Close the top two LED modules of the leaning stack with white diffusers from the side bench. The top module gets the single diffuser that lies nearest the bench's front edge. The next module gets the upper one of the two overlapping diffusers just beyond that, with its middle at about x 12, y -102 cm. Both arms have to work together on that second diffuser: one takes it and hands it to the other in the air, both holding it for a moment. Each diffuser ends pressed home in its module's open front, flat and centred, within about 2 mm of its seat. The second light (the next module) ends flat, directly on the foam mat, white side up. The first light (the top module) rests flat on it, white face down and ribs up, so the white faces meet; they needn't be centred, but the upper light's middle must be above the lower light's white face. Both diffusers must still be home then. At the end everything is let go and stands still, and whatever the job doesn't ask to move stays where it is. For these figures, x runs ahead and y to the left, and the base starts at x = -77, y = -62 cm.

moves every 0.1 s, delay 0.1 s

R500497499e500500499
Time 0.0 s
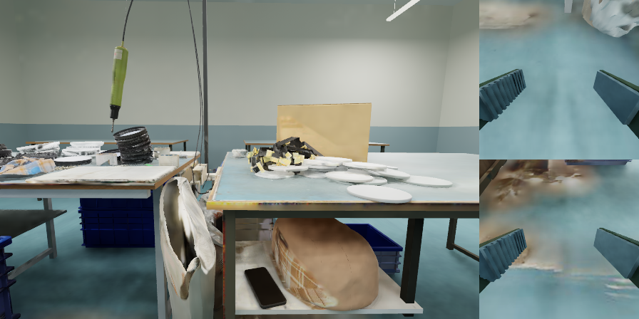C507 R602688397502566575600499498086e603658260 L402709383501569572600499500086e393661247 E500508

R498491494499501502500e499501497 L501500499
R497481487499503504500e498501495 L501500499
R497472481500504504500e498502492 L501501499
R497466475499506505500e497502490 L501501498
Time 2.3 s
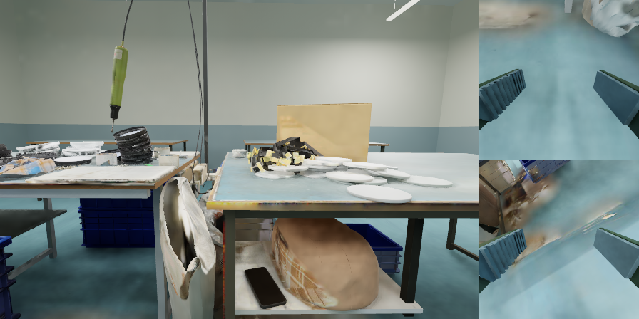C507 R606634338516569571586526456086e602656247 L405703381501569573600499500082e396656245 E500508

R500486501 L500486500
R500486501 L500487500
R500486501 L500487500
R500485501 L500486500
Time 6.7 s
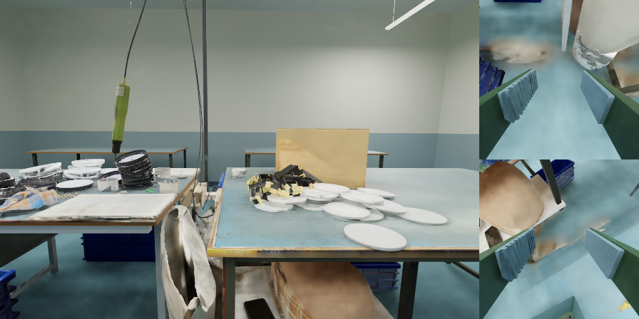C507 R605608337514569571586527457062e558631300 L405677379500569573600498501054e394660249 E500508

R501485500e491478509 L500484500
R499487501e491480510 L500488500
R500486500500500500495e495483504 L500487500500500500493
R499485500500500501495e503488496 L500486500500500500493
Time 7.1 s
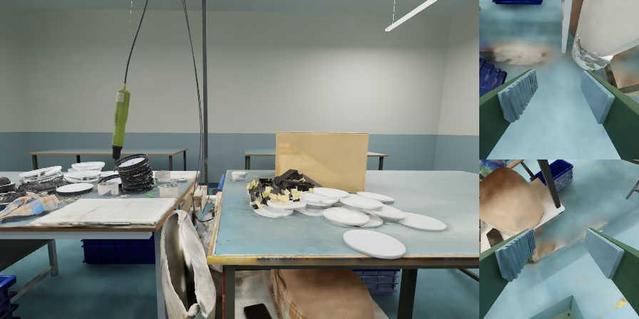C507 R605612337515569571586526456059e557634301 L404681379501569572600498500050e392663250 E500508

R500485499 L500484499
R500485500 L500485500
R500484500e498484503 L500485500e499488502
R499484501 L500486500
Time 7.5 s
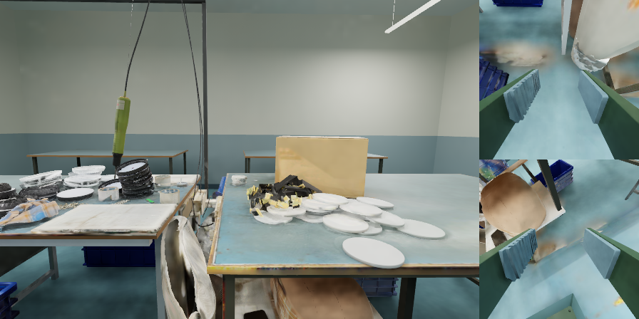C507 R602608338515569571586526456058e553630303 L401677380500569572600498501048e390660251 E500508

R500485500 L500484500
R499487500 L500487500
R499487500501500500495e508495492 L500488500500500500494e501483498
R500485500501500499495 L500485500500500500494
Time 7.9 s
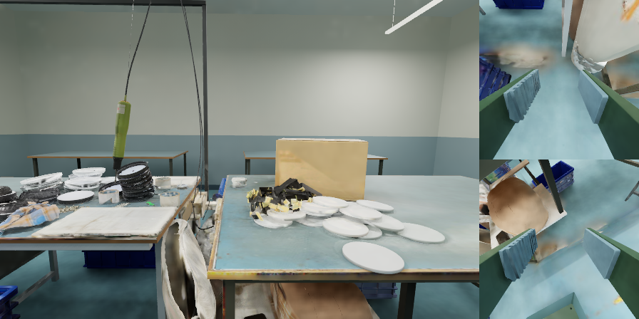C508 R607611337514569571586527457055e558633302 L407680379500569573600498501045e396664249 E500508

R501485499 L500484500
R501485499 L500484500
R500484500e492478507 L500484500e500488501
R500484500e480470520 L500485500e499496505
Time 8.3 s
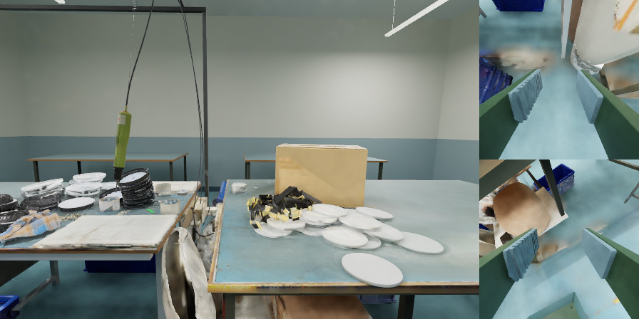C507 R606607343515569571586526457054e560632304 L404676383500569573600498502043e394658253 E500508

R499485501e490477510 L500487499
R499487500e502488498 L500487500
R500487499500500500494 L500487500500500500494
R501486500500500500494e494480507 L500485500500500500494
